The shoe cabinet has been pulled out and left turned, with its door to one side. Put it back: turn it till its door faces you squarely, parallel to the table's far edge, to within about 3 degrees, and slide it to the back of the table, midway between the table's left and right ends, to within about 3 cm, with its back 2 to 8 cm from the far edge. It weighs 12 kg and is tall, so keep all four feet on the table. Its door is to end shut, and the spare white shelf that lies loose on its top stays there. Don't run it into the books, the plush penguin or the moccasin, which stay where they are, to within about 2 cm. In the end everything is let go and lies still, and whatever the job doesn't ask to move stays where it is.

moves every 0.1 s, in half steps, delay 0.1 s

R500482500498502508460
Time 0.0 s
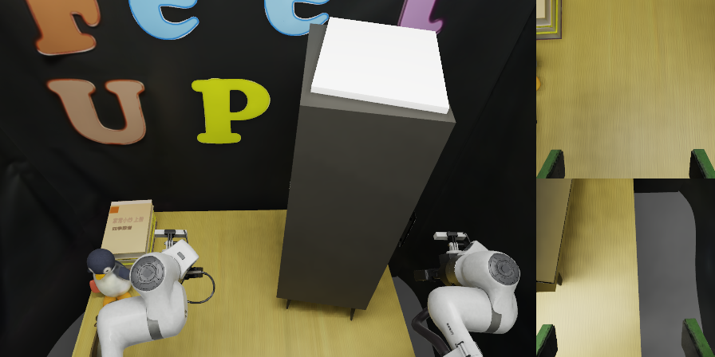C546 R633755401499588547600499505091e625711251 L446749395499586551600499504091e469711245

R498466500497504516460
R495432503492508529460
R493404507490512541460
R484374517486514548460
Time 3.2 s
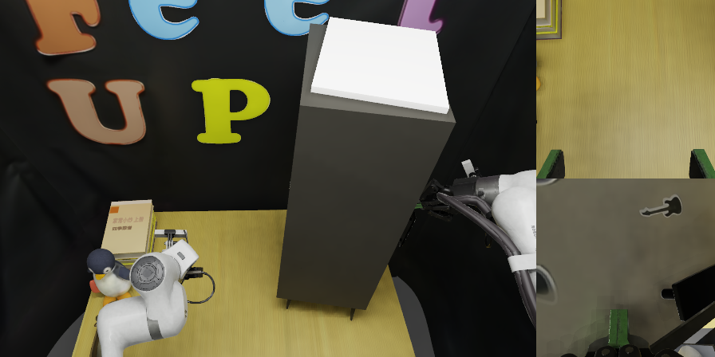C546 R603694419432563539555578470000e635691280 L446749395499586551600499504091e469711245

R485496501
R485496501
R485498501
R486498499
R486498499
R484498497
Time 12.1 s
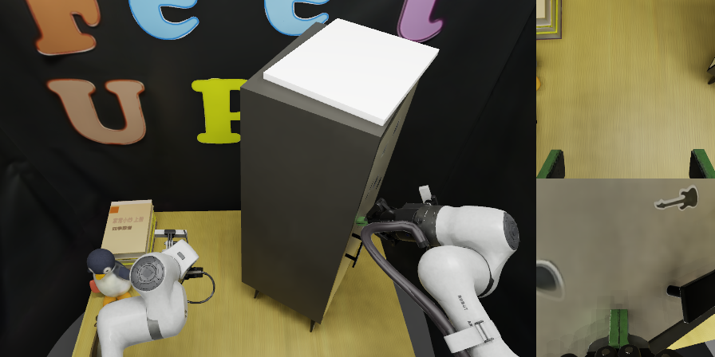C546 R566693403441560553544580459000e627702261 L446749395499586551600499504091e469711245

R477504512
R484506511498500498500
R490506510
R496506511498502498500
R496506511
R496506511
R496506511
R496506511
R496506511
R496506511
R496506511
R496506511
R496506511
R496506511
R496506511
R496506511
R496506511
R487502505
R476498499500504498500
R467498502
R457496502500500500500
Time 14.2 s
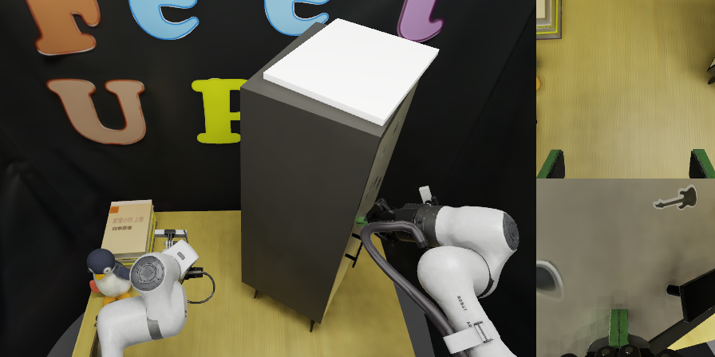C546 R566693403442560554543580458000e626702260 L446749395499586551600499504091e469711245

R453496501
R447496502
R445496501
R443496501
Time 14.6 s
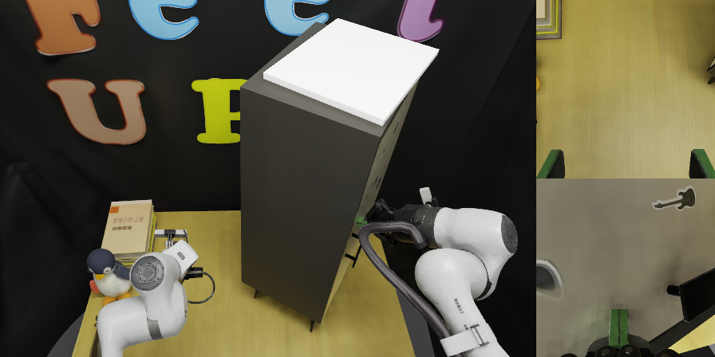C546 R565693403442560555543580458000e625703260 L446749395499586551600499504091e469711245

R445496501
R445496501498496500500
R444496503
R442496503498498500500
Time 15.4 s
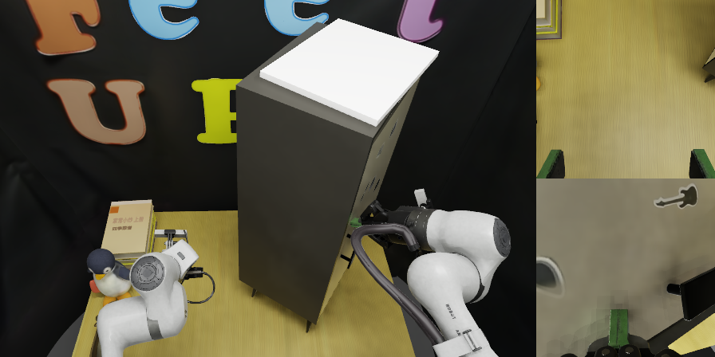C546 R562693402443560556542580457000e625703259 L446749395499586551600499504091e469711245

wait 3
R494500501498500498500
R490500500499502496500
R481498502
R473498503498500498500
R467498504
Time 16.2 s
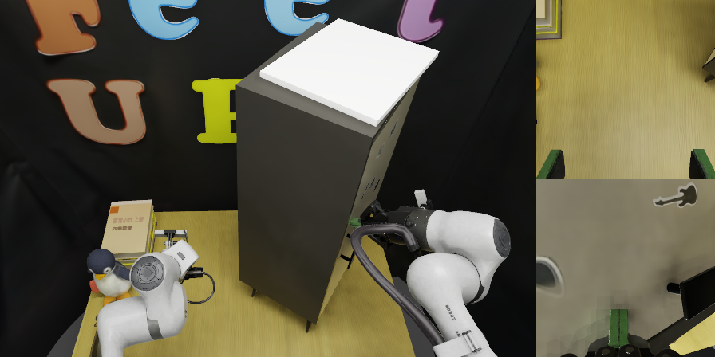C546 R562693402443560556541580456000e625703259 L446749395499586551600499504091e469711245

R460498504
R456498504
R452496505
R450496504
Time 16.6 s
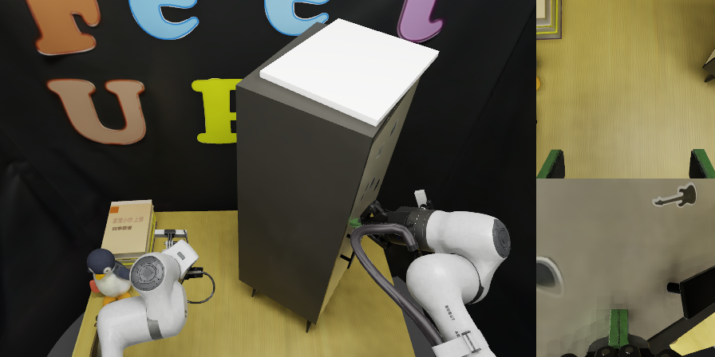C546 R562693402444560557541580456000e624704259 L446749395499586551600499504091e469711245

R450496504496496497500
R450496504497498495500
R450496506495498495500
R448496506495498495500
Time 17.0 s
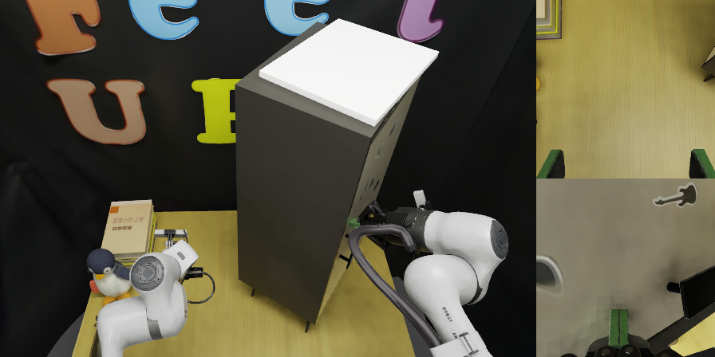C546 R561693401444560557541580456000e624704259 L446749395499586551600499504091e469711245

R444496505495498495500
R444496507493498495500
R444496507493500495500
R443496509491500492500
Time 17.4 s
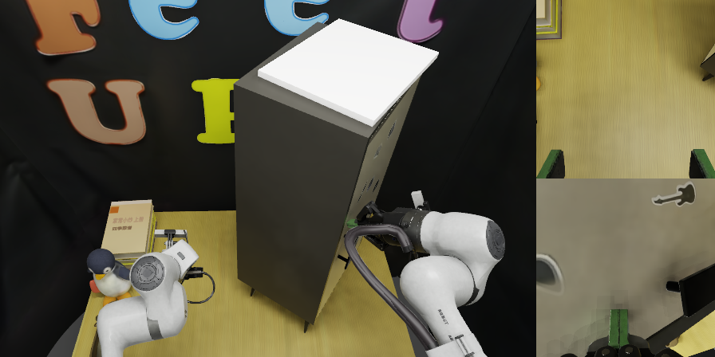C546 R559693401446561557541579454000e623704259 L446749395499586551600499504091e469711245

R443496511491500492500
R445496511491498492500
R444496513489498494500
R446496514489498494500
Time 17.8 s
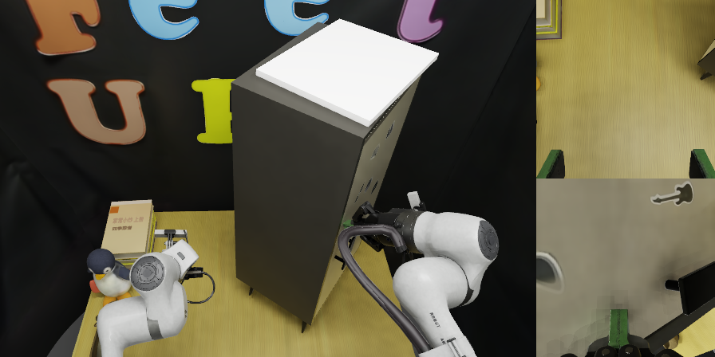C546 R557693400448563558542578453000e621704259 L446749395499586551600499504091e469711245

R446496516489500494500
R446496516489500494500
R444496517491500492500
R445496518491500494500
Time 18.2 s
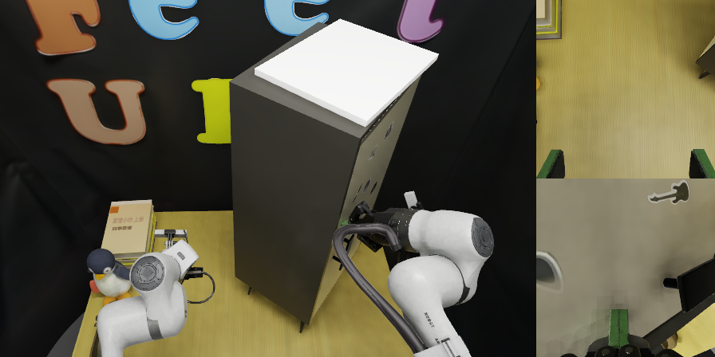C546 R555693400451565557542576450000e620703260 L446749395499586551600499504091e469711245

R445496520493500495500
R447496520493500496500
R449496522495500497500
R500500500500500500500
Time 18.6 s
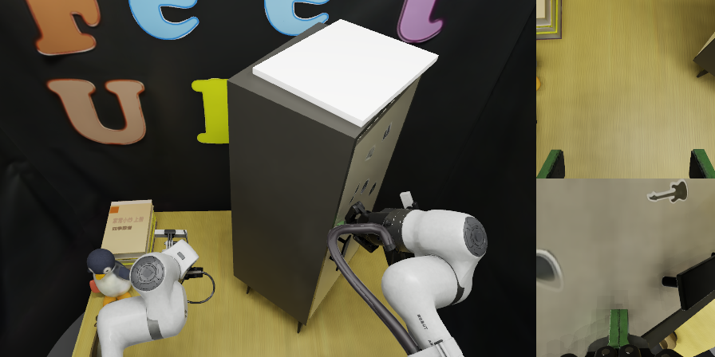C546 R553693399451566557542575449000e619703260 L446749395499586551600499504091e469711245

hold
hold
hold
R518500500 L513488498502502502460
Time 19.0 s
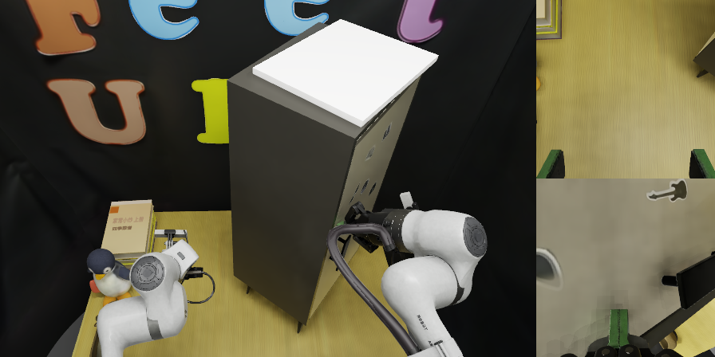C546 R553693399451566557542575449000e619703260 L446749395499586551600499504091e469711245

R535500497 L523474496501504504460
R561510500 L545454491504508509460
R585518503 L564438486505512513460
R581522502502496498500 L563442482504512511460
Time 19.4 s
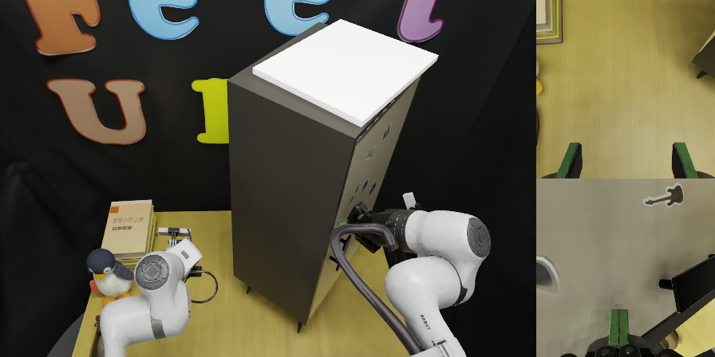C546 R557694400451566557540576448000e620704259 L449746395497585553600503501061e469712244

R581534504502494498500 L567440479505514513460
R580544508502492498500 L570438475507516516460
R568540507502492498500 L562448478505516515460
R565546513504490501500 L564446474505518517468
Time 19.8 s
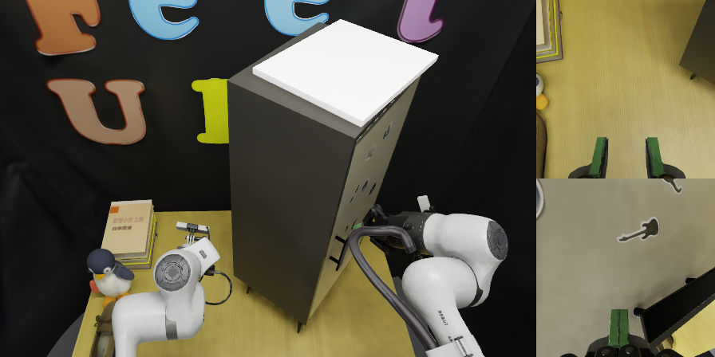C546 R567699401450565556541576449000e623705257 L459737394494582556599512493023e468715241

R564552517506490501500 L566446474506520520477
R556546515506490501500 L556452476505518517486
R556552517506490501500 L560450475506520522500
R553556519508488502500 L562448474505522524500
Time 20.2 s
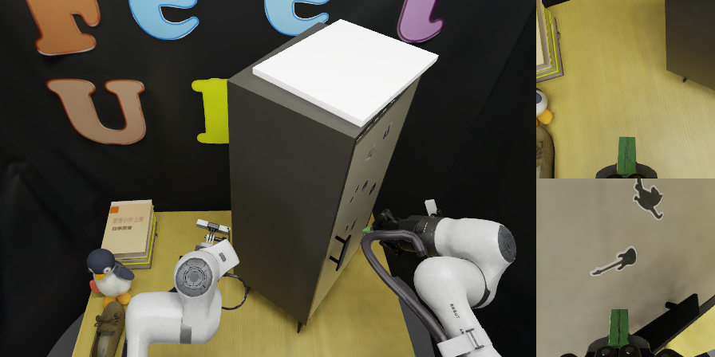C546 R574706405446564555541577451000e626705257 L468730392493580560597519485000e466718239

R546548515508490502500 L554456474506520522500
R545554519506490501500 L558454473505522524500
R547558522506490501500 L561452471507524526500
R541550518506490501500 L552458476505522524500
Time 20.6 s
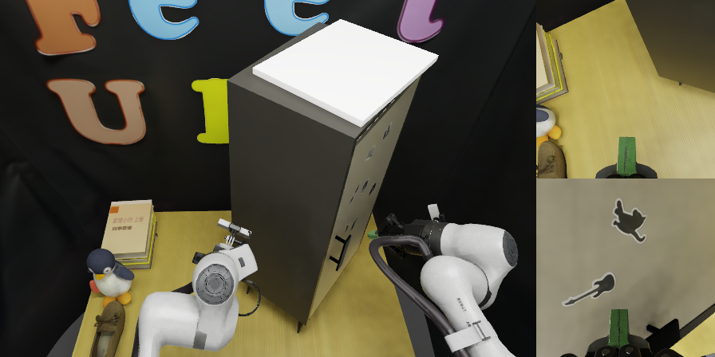C546 R580715408444562555542578454000e630705258 L478724389492577564592530476000e464720238

R540554524506488501500 L558456475505524525500
R539560528508488502500 L562456474507526526500
R533552527506490501500 L554462476505524524500
R535558529506490501500 L560460475507526524500
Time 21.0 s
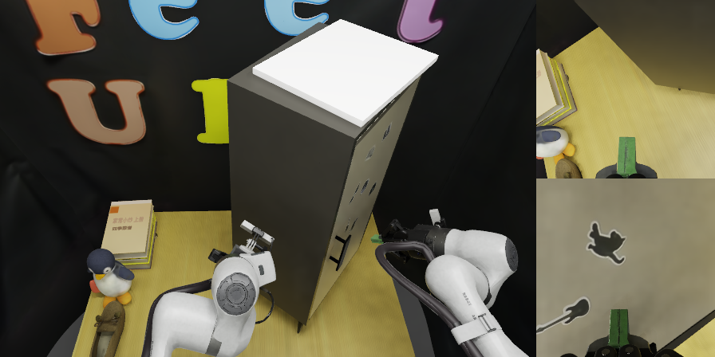C546 R584724411440560554542580457000e633704259 L488718387493573568585540467000e461720238

R535560531506488501500 L564458474507528526500
R531550529506488501500 L555464478505524524500
R530556533505488503500 L561462480507526524500
R530560535507488504500 L567462481509530526500
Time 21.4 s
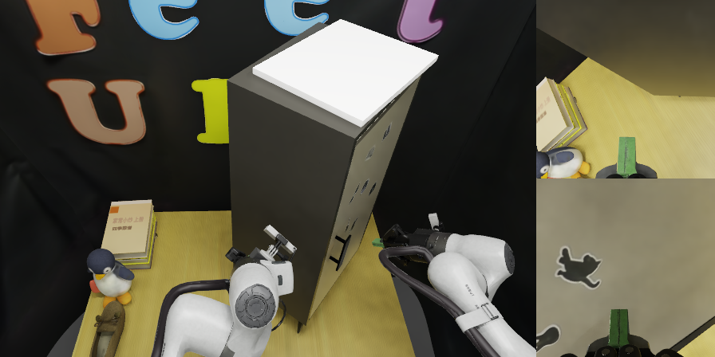C546 R588733415437558552542581460000e637702263 L498712384495569572576550458000e458721238

R527552530506490501500 L560466485507526524500
R526558532506490501500 L569464489509530524500
R527562536508490502500 L577462493509534524500
R524552531508490502500 L568466497510530520500
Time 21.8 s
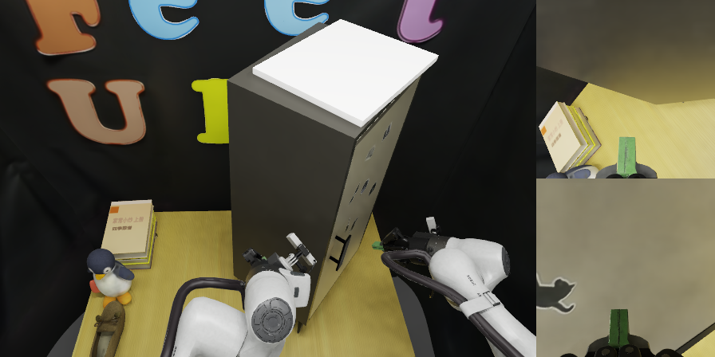C546 R590742419434556551541583462000e641699268 L507708381498565576564559451000e455720238

R526558534508490502500 L576466499510532522500
R526562536508488502500 L582466500512534523500
R524552533506490501500 L573470502510530520500
R524558535506490501500 L579470502512532523500
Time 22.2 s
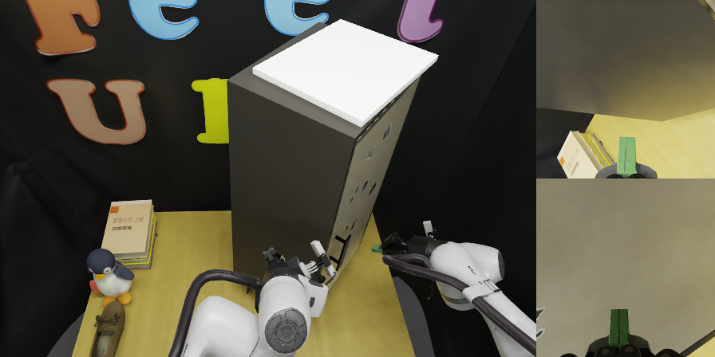C546 R592753423431553548541584465000e645695277 L519704379505561579549568445000e452717241

R523564539508490502500 L587468505514534523500
R520552535508490500500 L576472505512530521500
R521560539508490500500 L582474508512532521500
R520562541508490500500 L588472509514532523500
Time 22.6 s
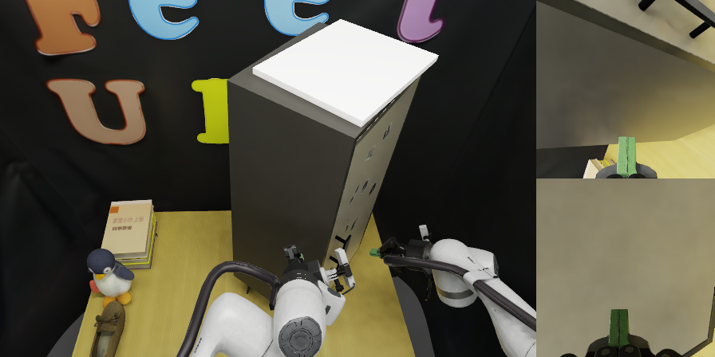C546 R593764425428552546541586468000e648692285 L530700379512556582534575443000e451713244

R520550541508492502500 L578476509512528521500
R520554545508490502500 L585478515514528521500
R519558549510490500500 L589478522516530522500
R517548546510490500500 L577482522513524519500
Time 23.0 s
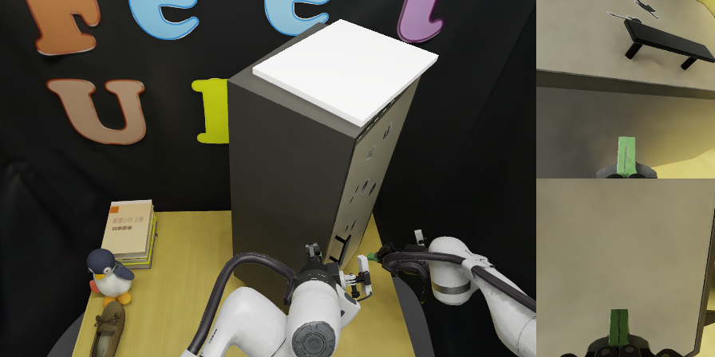C546 R594774428426550545540587470000e648689295 L542698381518552584519581445000e452708248

R515554546510490500500 L582486531512524521500
R511558547510488502500 L586486540514524521500
R512548543510490502500e455478593 L574488537515520519500
R511554545510488502500 L569492551514518521500
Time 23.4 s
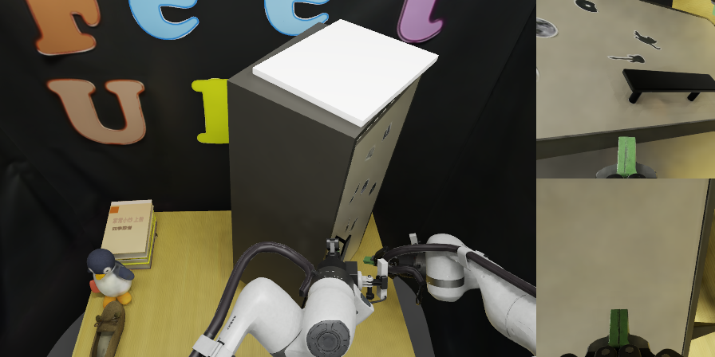C546 R593783431423548543539588473000e646687306 L551697384523549584508585448000e454704253

R509558547510488502500 L561492561518516524500
R510542543510490500500 L544490554515512519500
R510536541510490500500 L533492551515508519500
R509526536510490500500 L523490547515504519500
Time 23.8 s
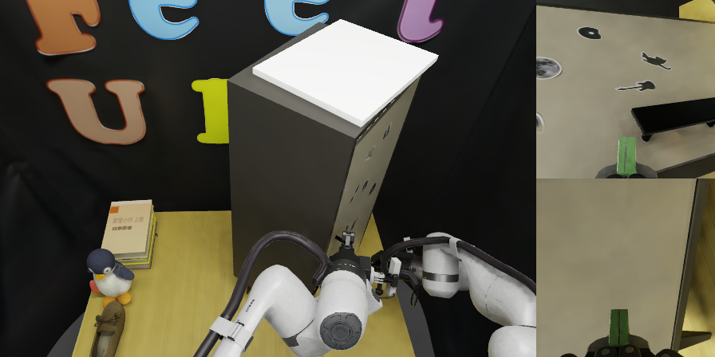C546 R592792434421546540539589475000e638685318 L558698391524546586496589454000e460699258

R509522535510490500500 L516490544513496517500
R508524532510492500500 L512490543511490515500
R510514531510494500500 L502488539508482510500
R513504527510496500500 L495488536505476505500
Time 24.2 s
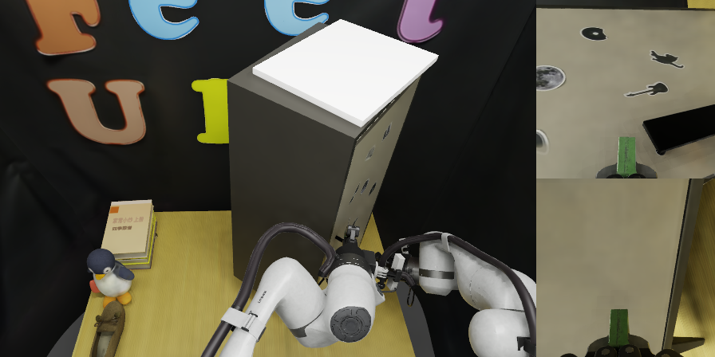C546 R591797435420545539539589477000e634685324 L559698396519544588492590457000e465698260

R516494524508496500500 L488490528504470503500
R516486522510496502500 L485490524504468503500
R516482522510498502500 L491488516504476501500
R516482520510498502500 L491488515502478500500
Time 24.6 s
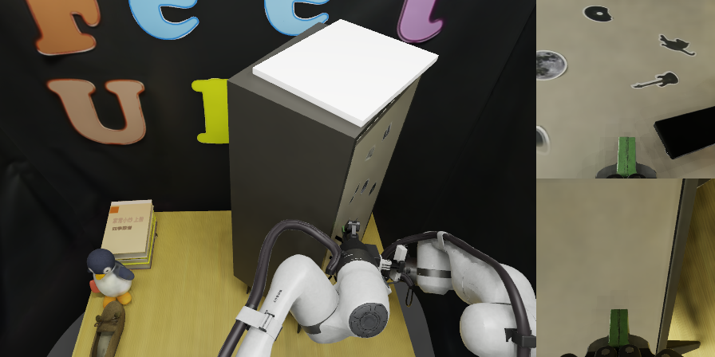C546 R591798436420545538540589478000e631685327 L558698400508543590497590457000e471698260

R513486515508498502500 L489490514502480500500
R508492510 L487490514502482500500
R503498505 L489492514502484502500
L491492513502488502500
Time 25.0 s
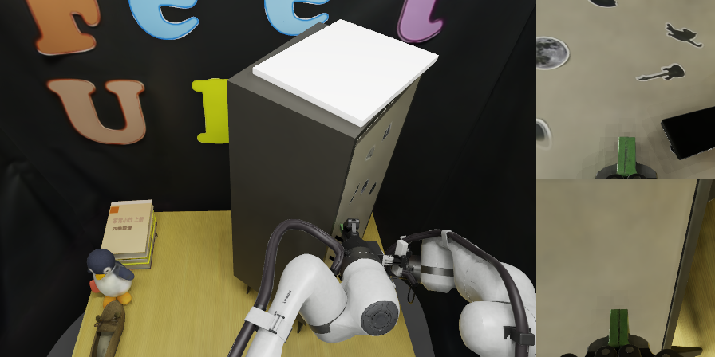C546 R593795438419543540539590481000e631685328 L557697401502543590500590457000e474698260

L493492513502492502500
L494492511502494500500
L494492511502494500500
L492492511502494500500
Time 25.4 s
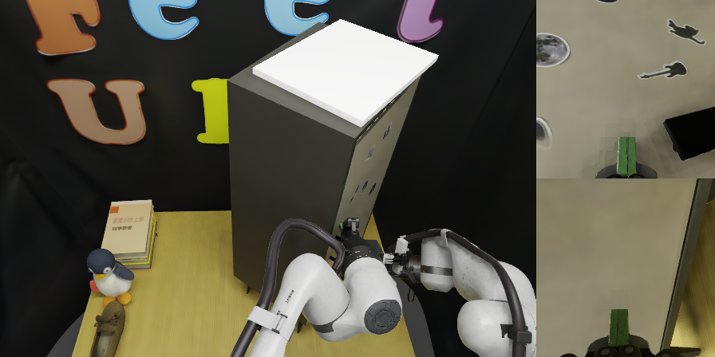C546 R593796438419543539539590481000e631685328 L557697401501543590500590457000e475698260

L492492509502494502500
L492492509502494502500
L492492509502494502500
L492492509502494500500
L492494509
L492496509
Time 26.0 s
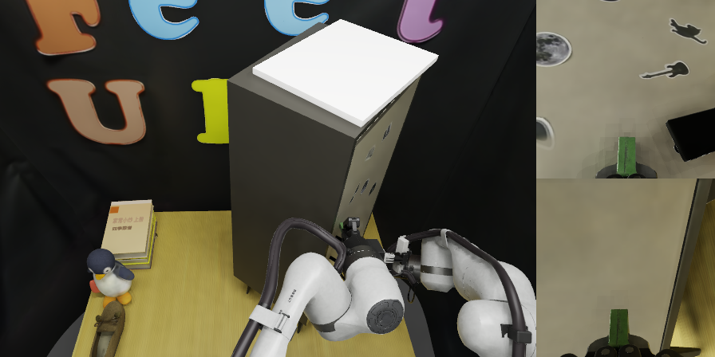C546 R593796438419543539539590481000e631685328 L557697402500543590501590457000e476698261

L493498507
L491498506
L491498506
L491498506
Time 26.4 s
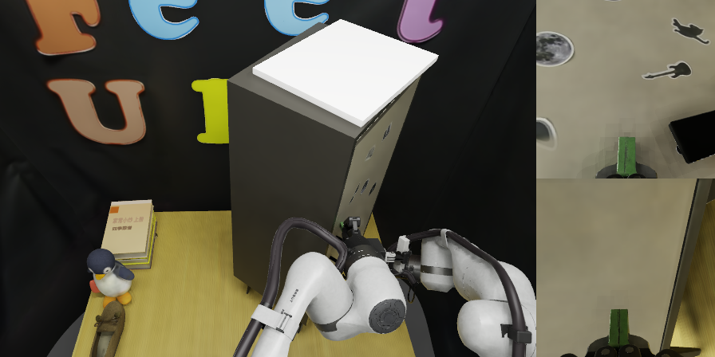C546 R593796438419543539539590481000e631685328 L557697402499542591501591458000e476698261

L491498506
L491498506
L491498506
L491498506
L491498506
L480500510502494502500
L470500516501492504500
L459500520501490504500
L450500525499488504500
L443500529499486504500
L434500534499486506500
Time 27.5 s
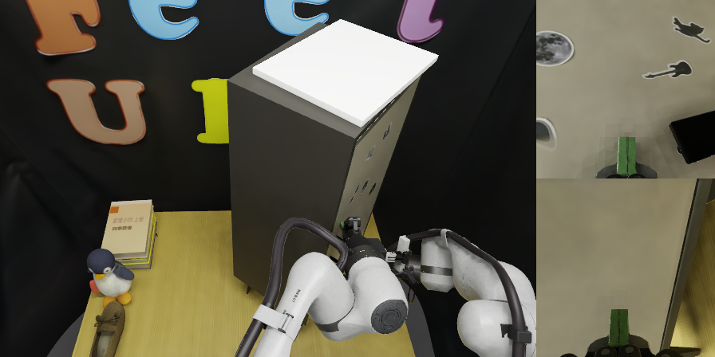C546 R593796438419543539539590481000e631685328 L557697402498542591501591458000e477698261

L430500535501486506500
L427500536501486506500
L425502536501486506500
L424502536501486506500
L420502535501488506500
L418502535501488506500
L414502534501490506500
L412502533501490506500
L408502533501492506500
L406502532501492506500
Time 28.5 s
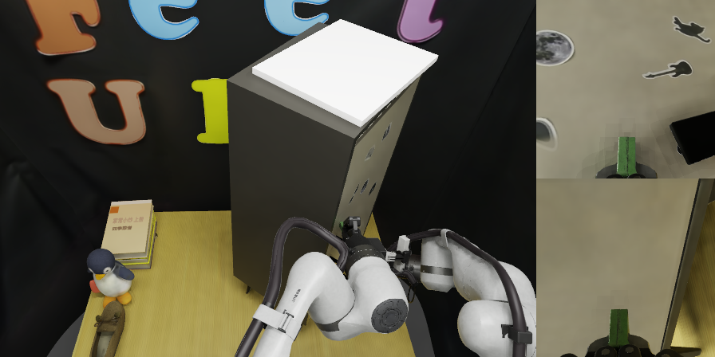C546 R593796438419543539539590482000e631685328 L556697402498543590501590457000e476698261

L404502532501494506500
L404504532501494506500
L404504532500496508500
L404504530500496508500
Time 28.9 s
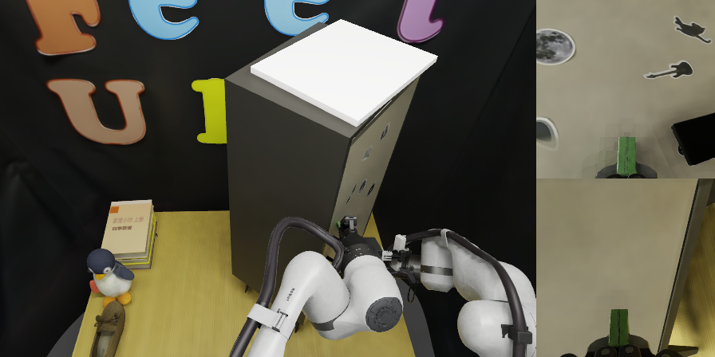C546 R593796438419543539539590481000e631685328 L554696402499543590502590457000e474698261

L406506530500498508500
L408506531503498507500
R498502498 L408506531503498507500
R496506497500496500500 L408506531501498506500
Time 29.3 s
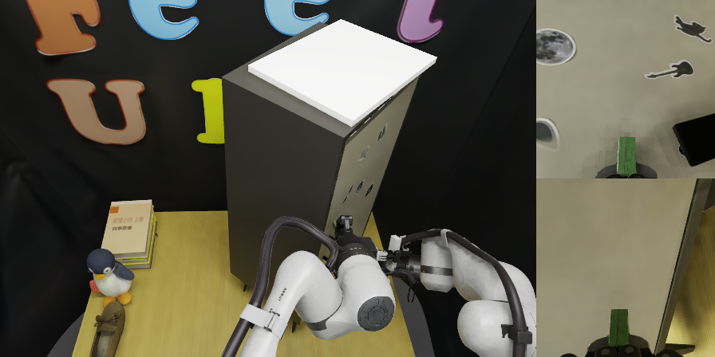C546 R593796438419543539539590481000e631685328 L552696402500543590501590457000e472698260

R495508497500492502500 L408506531501498506500
R493510496502488502500 L409508529501498506500
R494514499501486504500 L409508529501498506500
R500520502502484502500 L411508529501498506500
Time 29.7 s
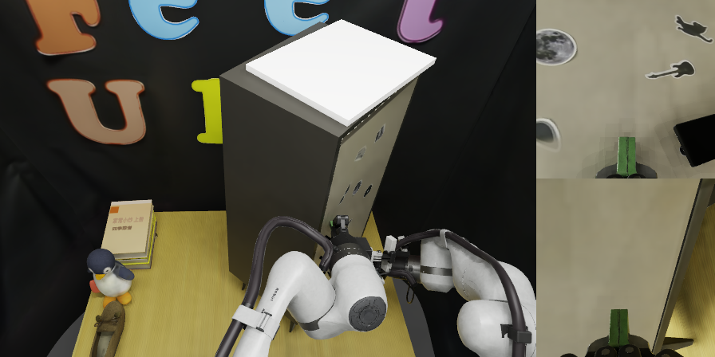C546 R590796436416542536538591482000e630685329 L550696402502543590499590457000e470698259

R505522507504482503500 L411508529501498506500
R506522511504482501500 L411508529
R505524515506482501500 L411508529501498504500
R503524515506482501500 L413508529
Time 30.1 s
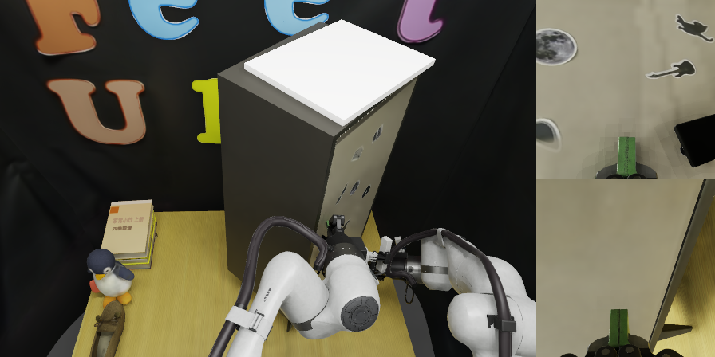C546 R589797435412539528536592485000e626686335 L547696402503543590499591458000e468699258

R503524515506480501500 L413510527499500504500
R505524515506480501500 L413510527
R505524515506480501500 L413510527
R503524517506480501500 L413510527499500504500
